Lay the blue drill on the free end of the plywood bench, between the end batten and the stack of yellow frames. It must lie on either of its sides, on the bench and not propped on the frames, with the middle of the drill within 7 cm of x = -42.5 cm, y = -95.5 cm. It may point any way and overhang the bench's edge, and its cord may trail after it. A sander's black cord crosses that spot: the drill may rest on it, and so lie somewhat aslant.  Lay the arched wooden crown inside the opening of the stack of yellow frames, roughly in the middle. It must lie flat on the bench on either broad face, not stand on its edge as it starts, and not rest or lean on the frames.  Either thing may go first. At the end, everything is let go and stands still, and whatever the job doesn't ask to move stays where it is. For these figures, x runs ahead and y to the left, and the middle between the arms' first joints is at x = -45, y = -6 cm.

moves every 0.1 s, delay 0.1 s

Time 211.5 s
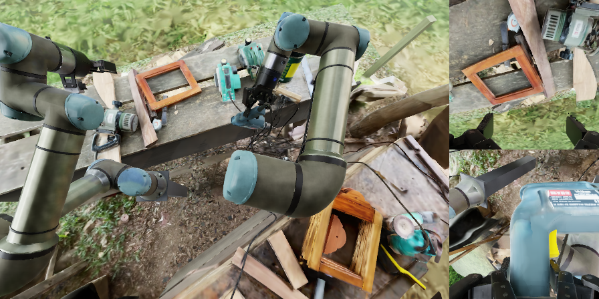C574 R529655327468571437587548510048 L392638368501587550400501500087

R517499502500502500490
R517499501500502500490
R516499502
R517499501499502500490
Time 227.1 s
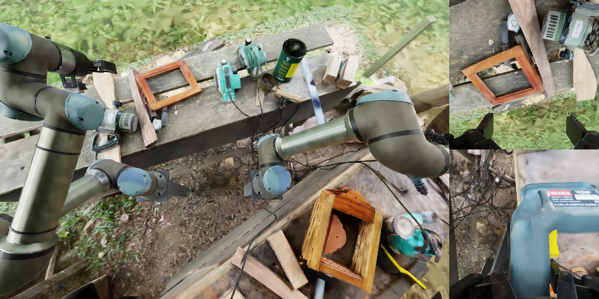C574 R709689298455588482548507413048 L392638368501587550400501500087

R504505500498500498490
R503505500
R503502500
R503501499498500499490
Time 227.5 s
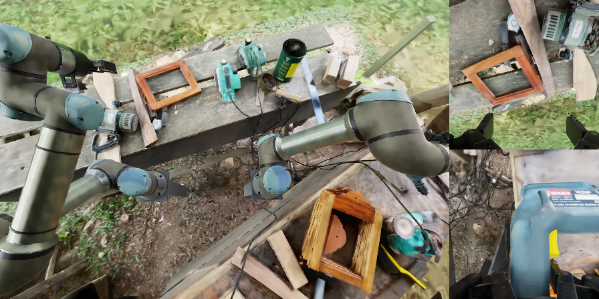C574 R710691298456588481548505413048 L392638368501587550400501500087

R503502499
R503504499
R503504500
R503504500498500499490
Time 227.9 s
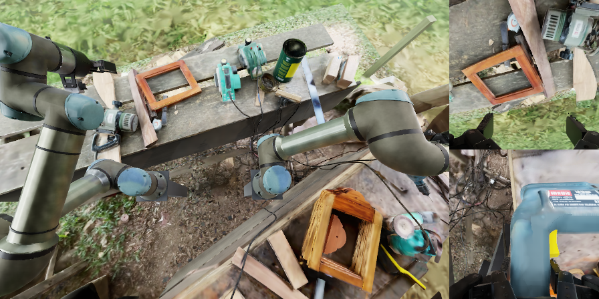C574 R710691298457588480548503412048 L392638368501587550400501500087

R503504500
R503504500
R502503500499499499490
R502503500
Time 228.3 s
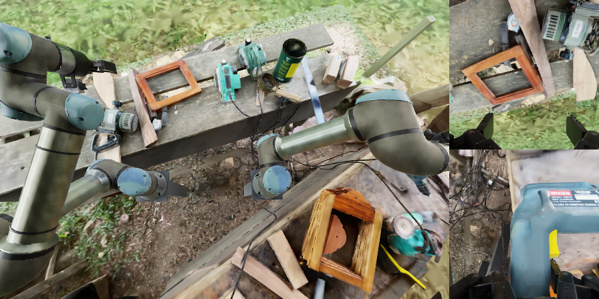C574 R711692298458588479548502412048 L392638368501587550400501500087

R502503499498500499490
R502500499
R502500499
R502501499
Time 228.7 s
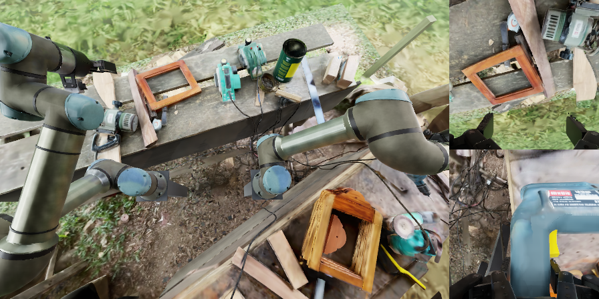C574 R711693298458588478548501412048 L392638368501587550400501500087

R502501499
hold
hold
hold
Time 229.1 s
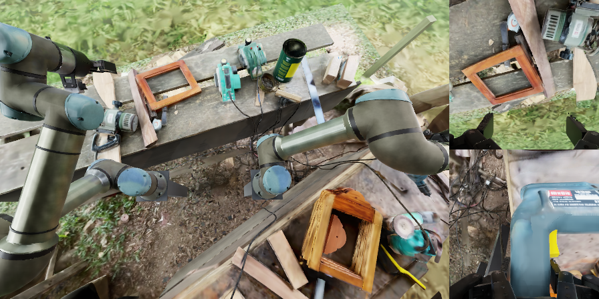C574 R711693298458588477548500412048 L392638368501587550400501500087

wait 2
R500505500
R500510500499499502490
R495512498501499498490
R490509495504500494490
R491504495504500494490
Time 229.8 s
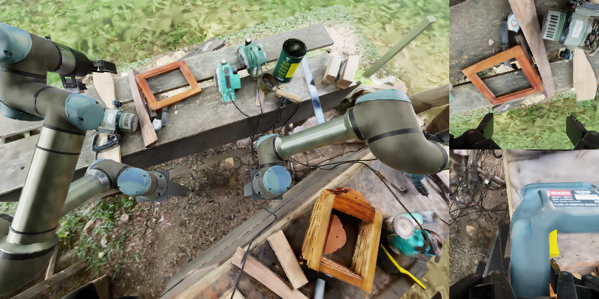C574 R711696298459588477549500413048 L392638368501587550400501500087

R492501495504500493490
R491504495504500492490
R490503495504500494490
R493502495504500493490
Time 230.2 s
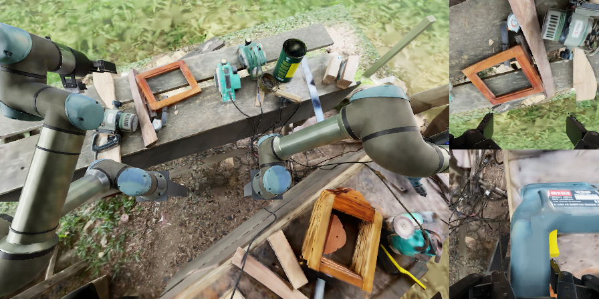C574 R707698296468593482549500413048 L392638368501587550400501500087

R491503495505500492490
R486506493506500490490
R488505493506500490490
R488506493506500490490
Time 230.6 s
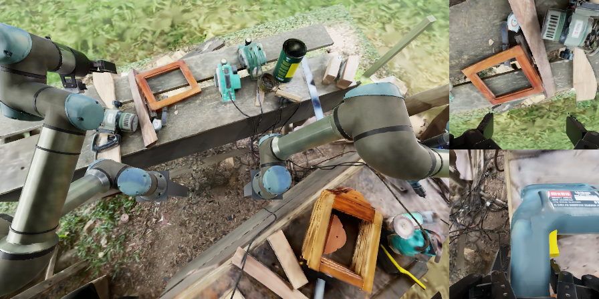C574 R704700294476596487549500413048 L392638368501587550400501500087

R488505493506500489490
R488505493506500489490
R488505493506500489490
R488506493506500490490
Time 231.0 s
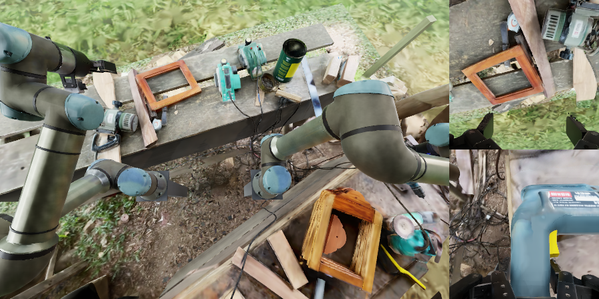C574 R699703292490599494549500413048 L392638368501587550400501500087

R489506493506500490490
R490507494506500489490
R490507494506500489490
R490508495506500490490
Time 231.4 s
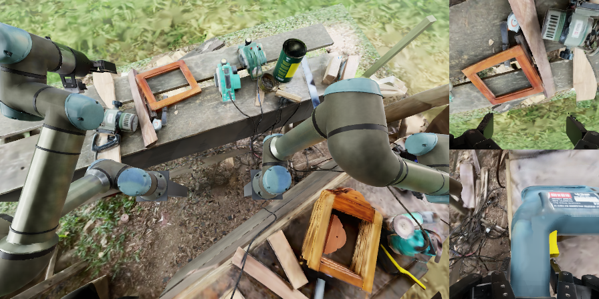C574 R695706289503600502548500413048 L392638368501587550400501500087

R490508494506500491490
R494505497504500494490
R494505497503500493490
R495507497504500492490
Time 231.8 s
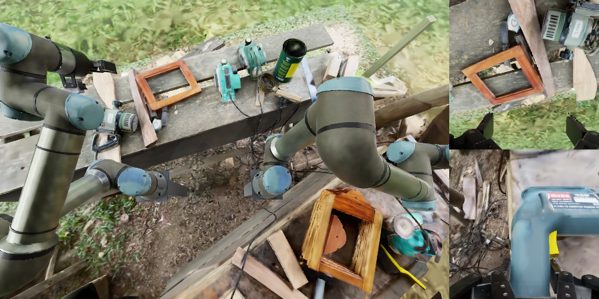C574 R692709287513599507548500412048 L392638368501587550400501500087

R491511495505500491490
R492511495505499492490
R494507497503499495490
R494508497504500494490
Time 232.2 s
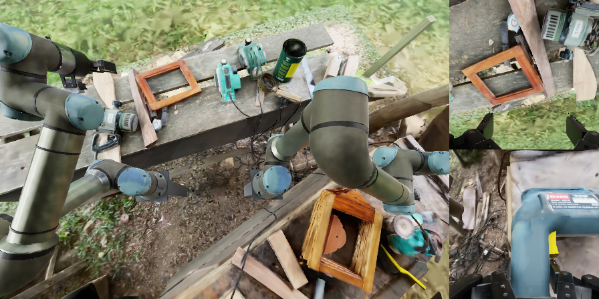C574 R689712286523597512549500413048 L392638368501587550400501500087

R494510498504500494490
R494509498503500495490
R495508498503500495490
R495508498503500495490
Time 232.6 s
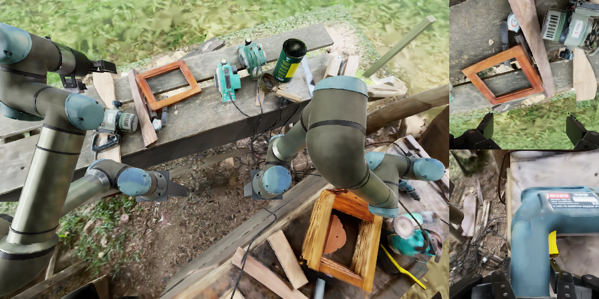C574 R688715285529594516549500413048 L392638368501587550400501500087

R495509498504500494490
R496508499503500495490
R496509499503500495490
R496509499503500495490
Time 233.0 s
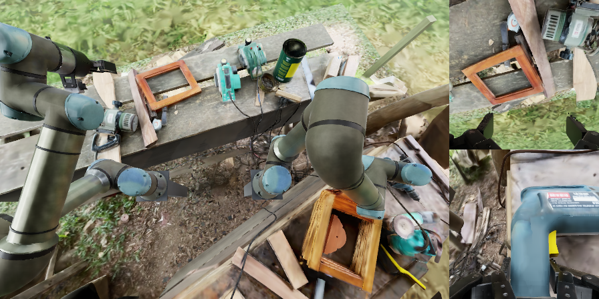C574 R686718284535592519548500412048 L392638368501587550400501500087

R496508499503499496490
R496507499503500497490
R496507499502500498490
R496507500502500498490
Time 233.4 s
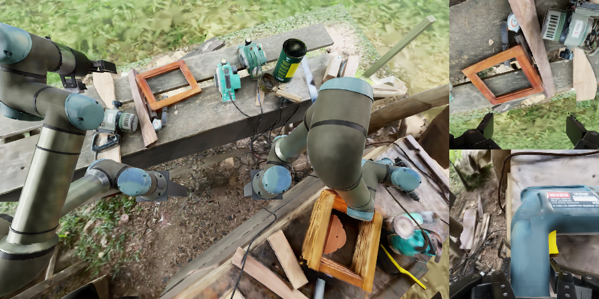C574 R686720284540589522549500413048 L392638368501587550400501500087

R497507499502500498490
R497506500502500498490
R497506500502500498490
R497505500
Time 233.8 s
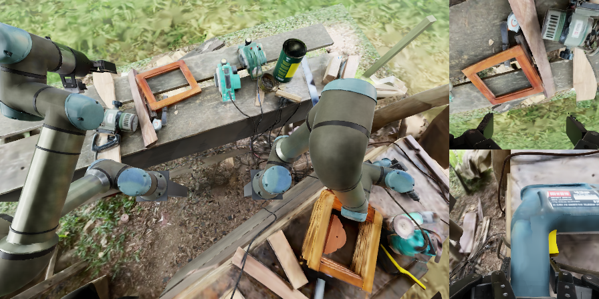C574 R685722283543587523548500412048 L392638368501587550400501500087

R497505500501500498490
R498504500
R498505500501500499490
R498504500502499499490
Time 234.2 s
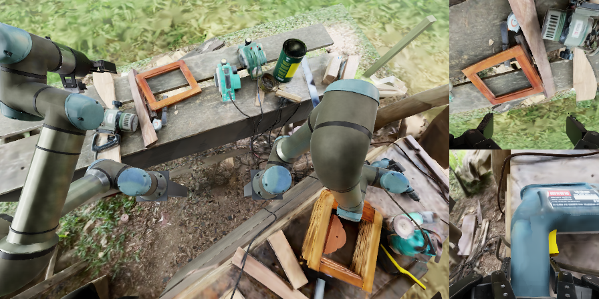C574 R684723283545586524548499412048 L392638368501587550400501500087

R498504500
R498504501
R498504501501500499490
R497505501
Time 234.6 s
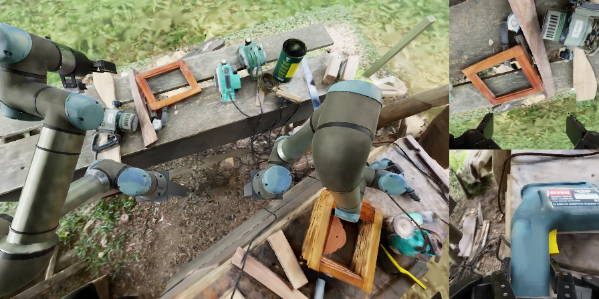C574 R684724283546585525549500413048 L392638368501587550400501500087

R497504501502500498490
R498504501
R498504501
R498504501501500499490
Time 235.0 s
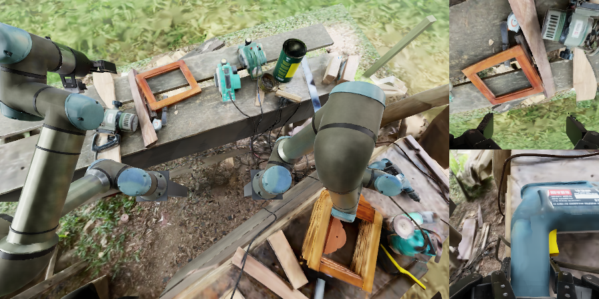C574 R684725282548584526549500413048 L392638368501587550400501500087

R498503501
R498503501
R498502501
R498502501
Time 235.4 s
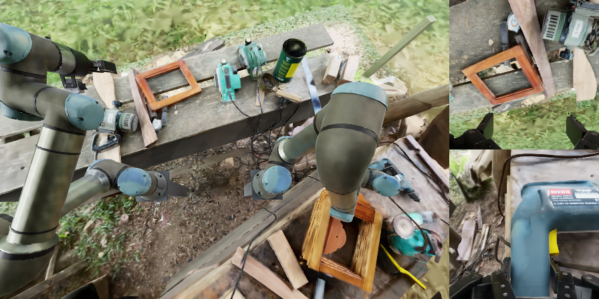C574 R684725282549583526548499412048 L392638368501587550400501500087

R499502501
R499502501
R499501501
hold
